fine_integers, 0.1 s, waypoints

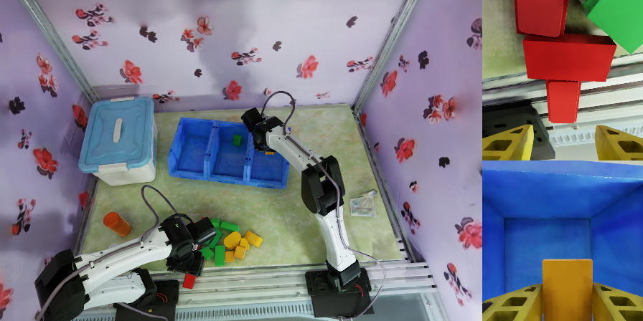R 485 -138 106, 43 -26 -86, -21 -96 19, 31. L 54 167 68, -19 3 -98, -21 -98 1, 43. Camera -105 -3 953, 53 -2 -85, -6 -100 -2
48515,-13780,10616,28144,-2398,6885,3114,5382,16676,6759,-30961,3381,3025,4269

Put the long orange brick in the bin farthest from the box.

48388,-13709,10543,28149,-2415,6854,32,5343,16882,6710,-30862,3358,3137,4330
